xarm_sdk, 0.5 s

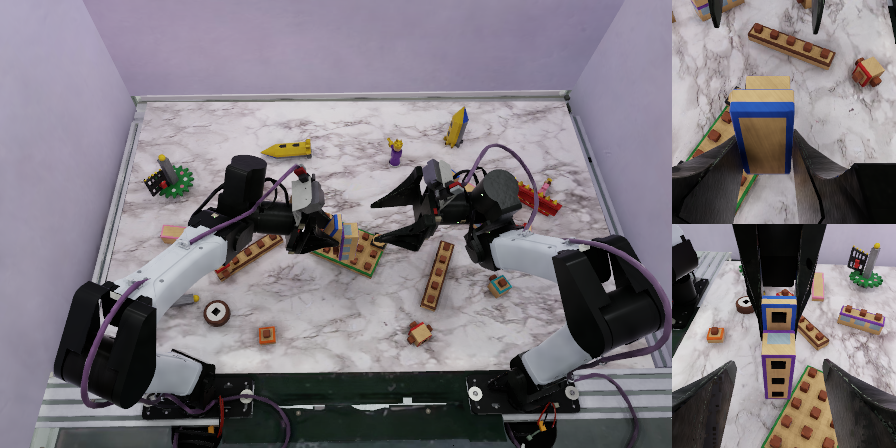R 263 -34 208, -6 100 6, 100 6 4, 64. L 258 49 170, 5 -96 -28, -100 -6 1, 31. Camera -166 52 944, 50 -1 -87, -1 -100 0
right.set_servo_cartesian([263.0, -34.3, 207.5, 35.3, -85.9, -121.8])
right.set_gripper_position(629)
left.set_servo_cartesian([258.3, 48.6, 170.1, 178.4, -74.0, -85.1])
left.set_gripper_position(308)

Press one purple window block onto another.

right.set_servo_cartesian([262.6, -34.7, 196.7, -7.6, -88.0, -79.0])
right.set_gripper_position(640)
left.set_servo_cartesian([257.8, 48.7, 169.9, 178.0, -74.0, -84.8])
left.set_gripper_position(0)
